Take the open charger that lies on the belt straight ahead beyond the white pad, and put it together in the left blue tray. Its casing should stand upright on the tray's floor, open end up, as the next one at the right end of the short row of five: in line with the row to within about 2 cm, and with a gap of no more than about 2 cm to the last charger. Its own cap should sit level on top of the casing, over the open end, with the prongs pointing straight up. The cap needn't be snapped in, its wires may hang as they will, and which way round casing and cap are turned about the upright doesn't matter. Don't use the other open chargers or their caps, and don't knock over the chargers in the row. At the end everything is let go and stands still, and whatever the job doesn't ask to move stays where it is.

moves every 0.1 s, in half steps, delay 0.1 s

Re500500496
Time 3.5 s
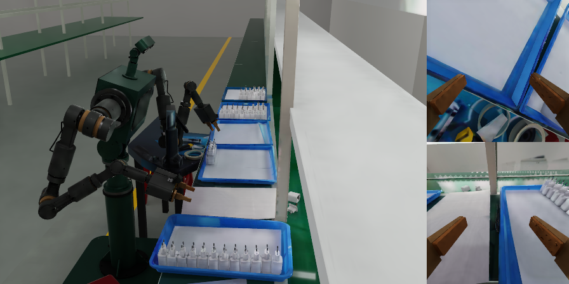C520 R480677605594533490488502401072e345691611 L502687820550586498542474413072e447692790

R499494494e499496488
R501494492500498498500e497494476
R501494492e494490462
R501494490500498498500e495486450
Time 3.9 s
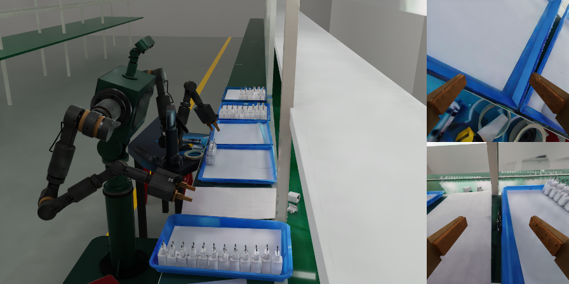C520 R480676604594533491489504401072e345690607 L502687820550586498542474413072e447693790

R503492490500494498500e495480440
R505492487500494498500e498476430
R505492489502494500500e499468420
R505492489502492500500e501460413
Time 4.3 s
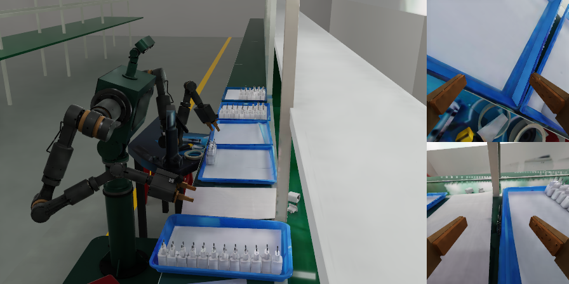C520 R481676603595532496493507400072e344685592 L502687820550586498542474413072e447693790

R507490489502490500500e502450407
R505492489502490502500e506442405
R505490489502488504500e509430400
R505490489505488506500e515420400
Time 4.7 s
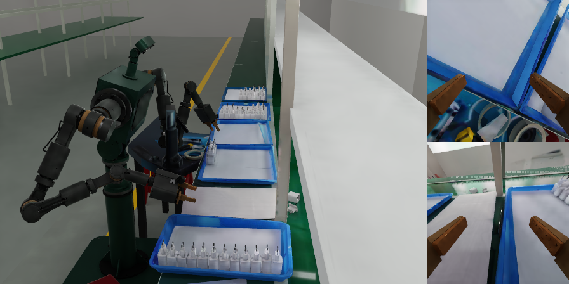C520 R483675602594534505502511401072e346672572 L502687820550586498542474413072e447693790

R505490489503488506500e519406399
R505492491503488510500e526396405
R505492491505490511500e534388410
R503488492505490511500e537376419
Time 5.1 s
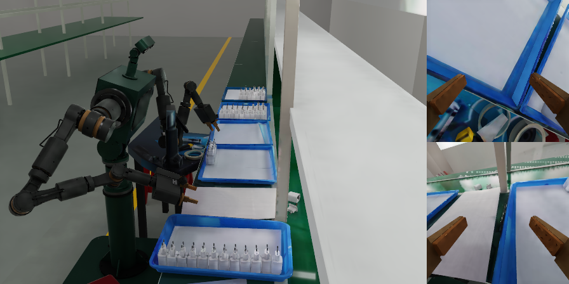C520 R484675601590540515508519402072e351651553 L502687820550586498542474413072e447693790

R503490492504490516500e544366429
R503490494504490518500e554360440
R504488496502492520500e559354453
R504490496502494522500e565352469
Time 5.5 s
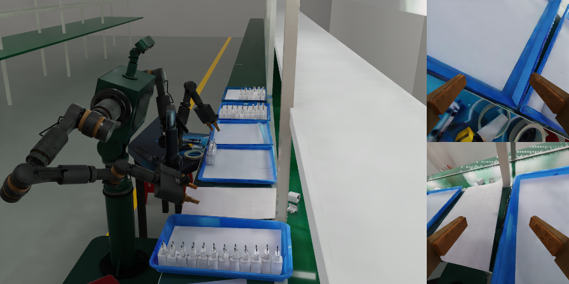C520 R484674599583551522510526404072e362622540 L502687820550586498542474413072e447692790

R504486498502496522500e569348484
R504488498501498524500e572348500
R502486498499500524500e574348516
R500490504501502526500e578356532
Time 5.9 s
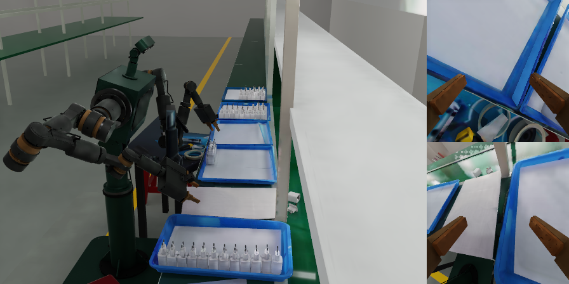C520 R485672598574563524505531405072e374595538 L502687820550586498542474413072e447692790

R503486506499504524500e578360548
R505486508497506525500e579370562
R503486512494508523500e577378574
R504486514494510523500e574388586
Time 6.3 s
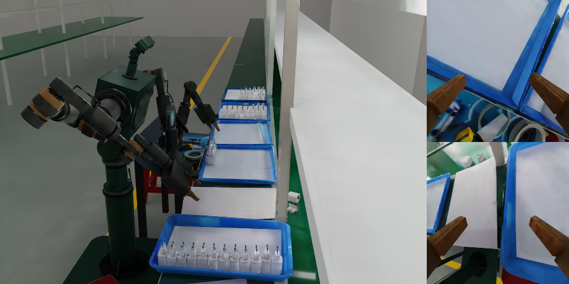C520 R485669598562576521493532405072e391566549 L502687820550586498542474413072e447692790

R502488516494510523500e569402593
R502488518492510519500e565412601
R502490522492512519500e560424606
R502492522490512517500e556434611
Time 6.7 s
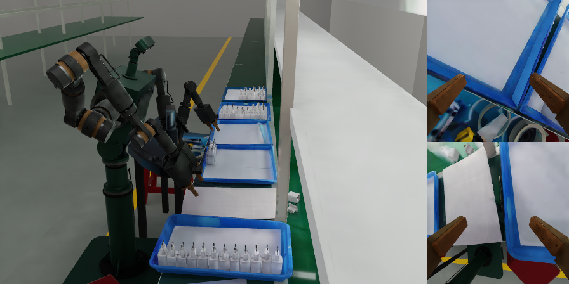C520 R486666601549587511475526407072e406544571 L502687820550586498542474413072e447692790

R501494524490512515500e548448609
R499496524492512515500e542458606
R497498526491512513500e538468605
R497500526491512511500e531476599
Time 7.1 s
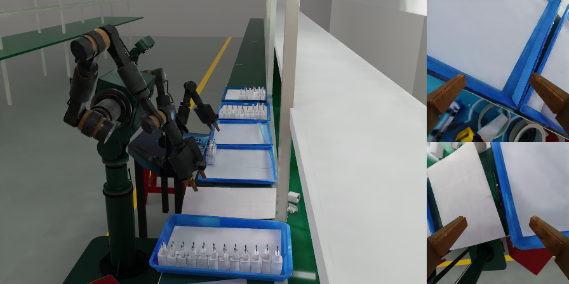C520 R487665604540592500462517409072e416534594 L502687820550586498542474413072e447692790

R495502525491510509500e526484592
R496502523491508507500e521490584
R494504523493510507500e518494574
R494504521495508507500e513498565
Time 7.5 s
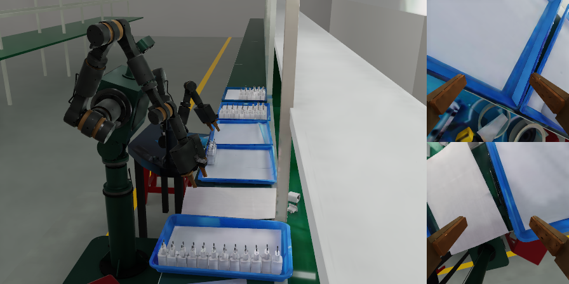C520 R487665608535593492453510412072e421531611 L502687820550586498542474413072e447692790

R494504519495504507500e510500553
R494504515494504505500e509500543
R495504513e505502532
R495504509e504502518
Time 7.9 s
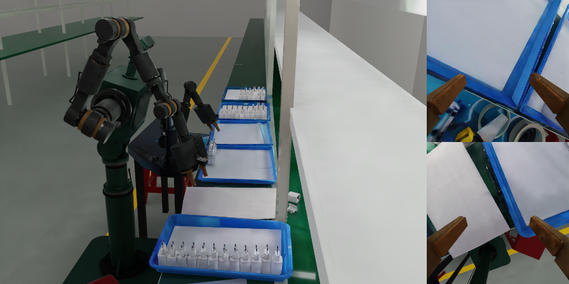C520 R487665611532594487448506415072e423531622 L502687820550586498542474413072e447692790

R495504507e503500506
R495504507
R495504507
R494504505
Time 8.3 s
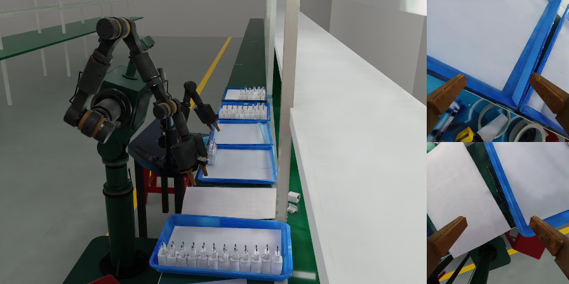C520 R486665611532594487448506415072e423531623 L502687820550586498542474413072e447692790

R494504505
R496502502
hold
hold
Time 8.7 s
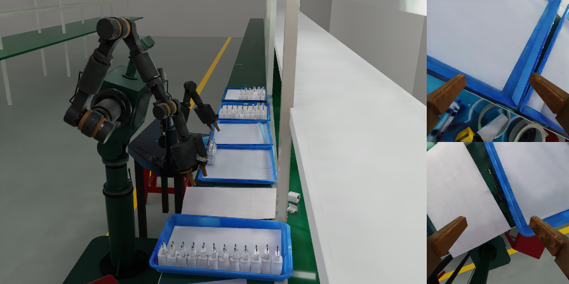C520 R486665612531594487449505414072e424531623 L502687820550586498542474413072e447692790

hold
R504500500e505502506
R516502498498500500500e513504509
R530504497496498500500e523510508
R544506497496498500500e533514508
R558510498494498501500e543520511
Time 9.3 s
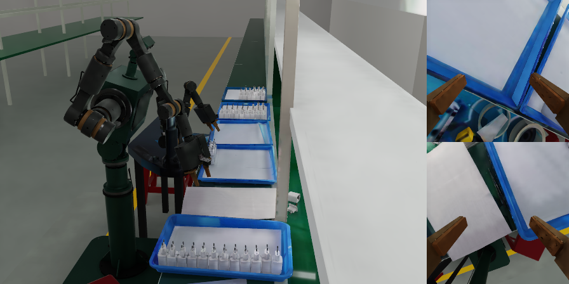C520 R492666611531594486449504414072e428533625 L502687820550586498542474413072e447692790

R572512498492496499500e552526514
R579516501492494499500e556532518
R587520507492494501500e562540519
R590526512492494501500e567546521
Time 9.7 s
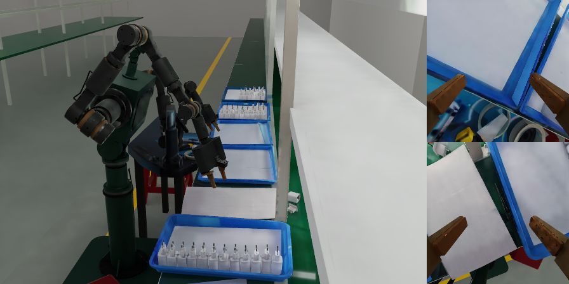C520 R509669611532593481452498412072e440540629 L502687820550586498542474413072e447692790

R598528517490494497500e567552523
R601532525490494497500e569560523
R600536533492494497500e567566525
R603538539489496495500e565572527
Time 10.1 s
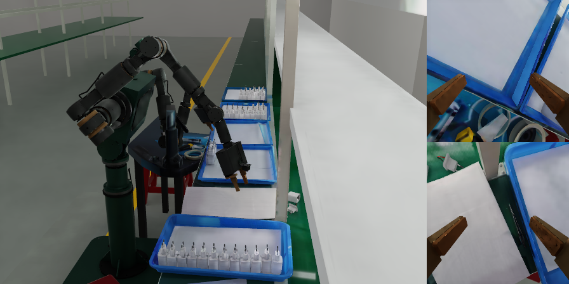C520 R531675616535591476456492410072e454552633 L502687820550586498542474413072e447692790

R600540547491498495500e561576527
R595540556493498493500e553578526
R593538558493498489500e547578527
R585538561497500488500e543580527
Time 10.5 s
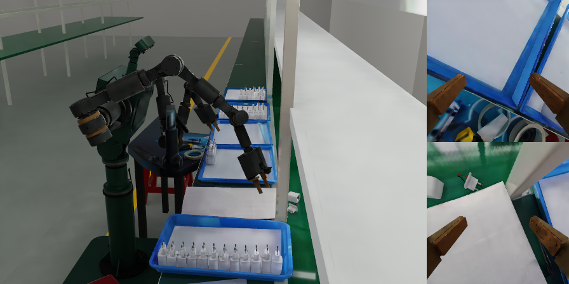C520 R552683627540587470457489411072e466568639 L502687820550586498542474413072e447692790

R573536562499502488500e535578526
R569532563498504486500e531578525
R561528562498506486500e525576525
R552524557500506486500e519570524
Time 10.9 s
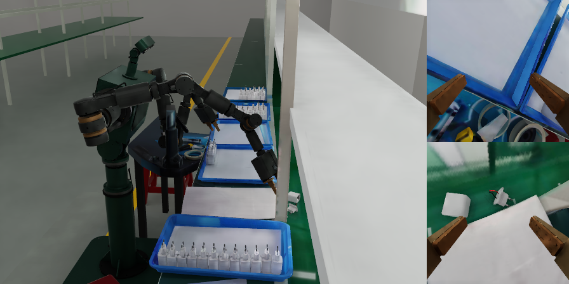C520 R567689640548581467453492412072e472584645 L502687820550586498542474413072e447692790

R546518551502506486500e512560521
R535518544505508487500e510554517
R526514535505506489500e506544515
R521510526503504492500e504536514
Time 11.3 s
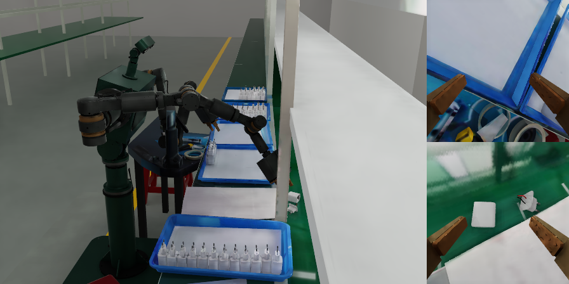C520 R575692649553578466448498415072e475595648 L502687820550586498542474413072e447692790

R514506519501504494500e503528510
R507504511e502516504
R502502504e500506502
hold
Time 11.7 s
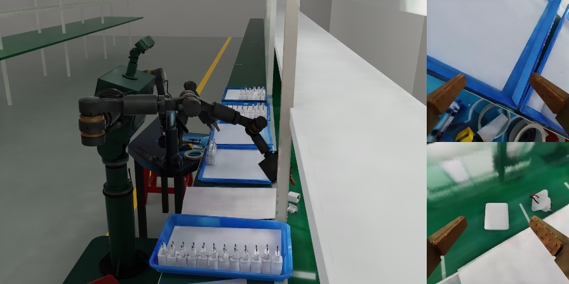C520 R577694652555576466446501416072e475600650 L502687820550586498542474413072e447692790

hold
hold
hold
R502508500500502500483
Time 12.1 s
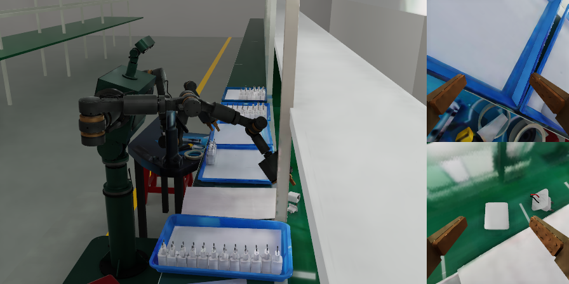C520 R577694652555576466446501416072e476601650 L502687820550586498542474413072e447692790

R508514497502500502483
R508516497502498504491
R504512498
R504512498502500502500
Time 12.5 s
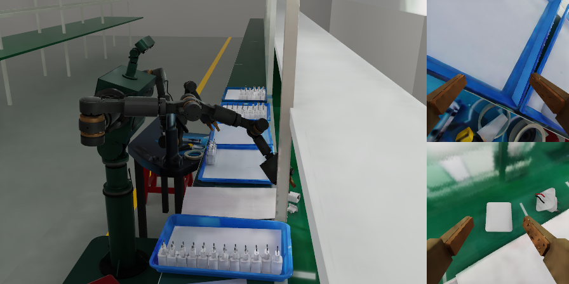C520 R579696652554577467447501415056e476605649 L502687820550586498542474413072e447692790

R506512497
R506512495500500502500
R504512498502500504500
R504512498
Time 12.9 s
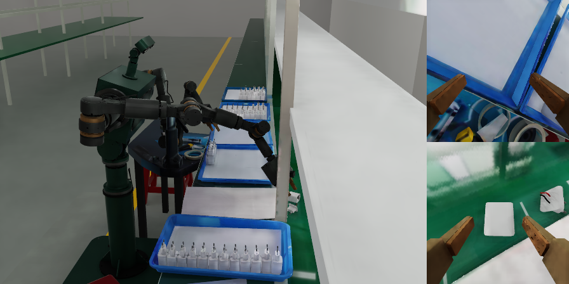C520 R580699652553579468447501415055e477608648 L502687820550586498542474413072e447692790

R504510498
R502508500
R502508500500500502500
R502504498
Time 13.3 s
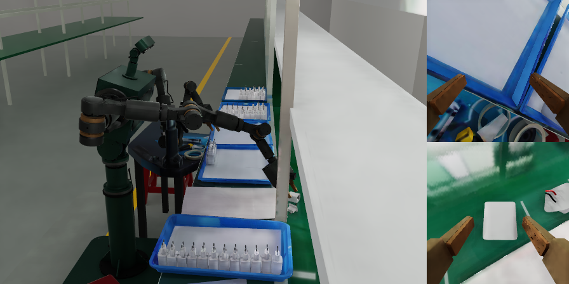C520 R580700651552579468447501415055e477611648 L502687820550586498542474413072e447692790

R502504498
R502504500
R502506500502500502500
R502506500
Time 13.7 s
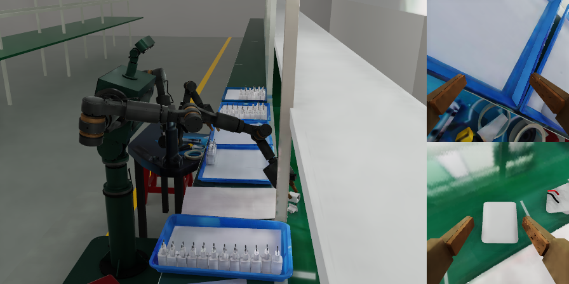C520 R581701651552580469447501415055e478613647 L502687820550586498542474413072e447692790

R502506498
R502506498
R504504498500500502500
R502506500
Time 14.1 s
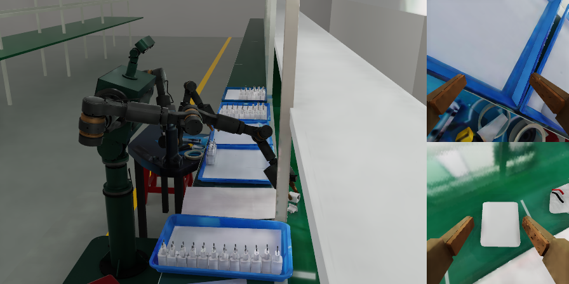C520 R581702651551580469447501415055e478615647 L502687820550586498542474413072e447692790

R502508500
R502506500
R502504500502500502500
hold
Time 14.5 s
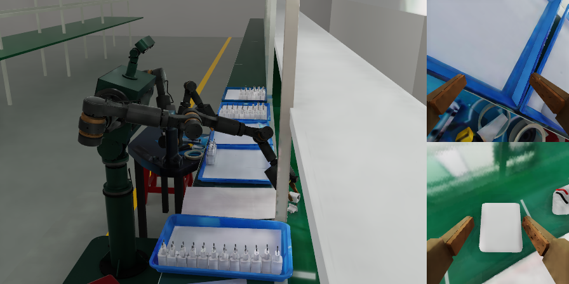C520 R582703651550581470447501415055e478618647 L502687820550586498542474413072e447692790

hold
hold
hold
R500502500500500500475
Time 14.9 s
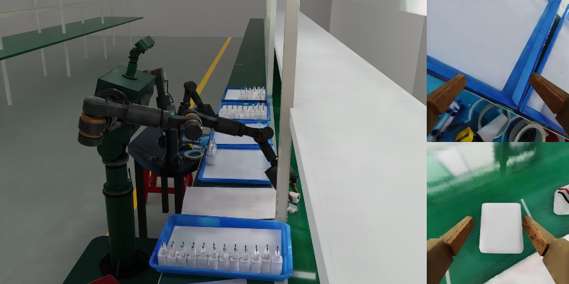C520 R582703651550581470447501415055e478619646 L502687820550586498542474413072e447692790

R500502500500500500475
R500500500500500500484
R500498500500500500492
R500500500500500500492
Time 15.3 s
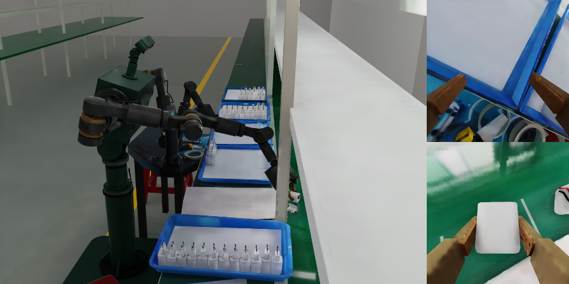C520 R582704651550581470447501415039e478618646 L502687820550586498542474413072e447692790

R500500500500500500492
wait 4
R500492500
R500486500
R498478500500486500490
R496472500500472500490
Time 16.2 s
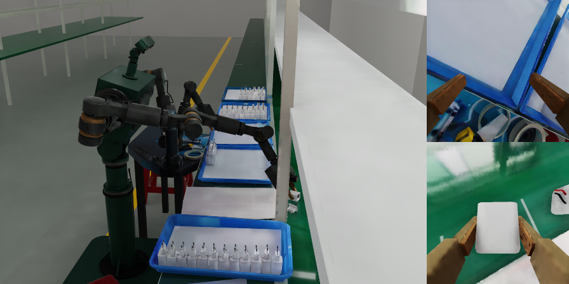C520 R581702651551581472451501413038e478614645 L502687820550586498542474413072e447692790

R494482497500484500490
R494482499500482500490
R494478501500468500490
R492472497500466502490
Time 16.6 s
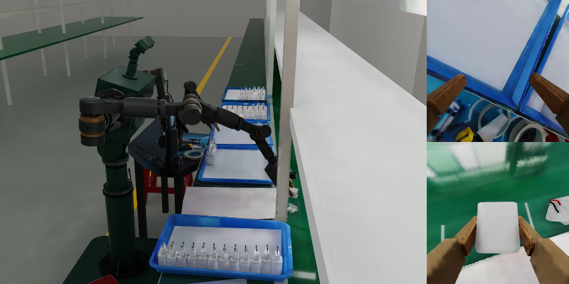C520 R580697651556581483469501405038e478600639 L502687820550586498542474413072e447692790

R492470497500466500490
R494486499500482500490
R496488496500488502490
R496484500500480500490
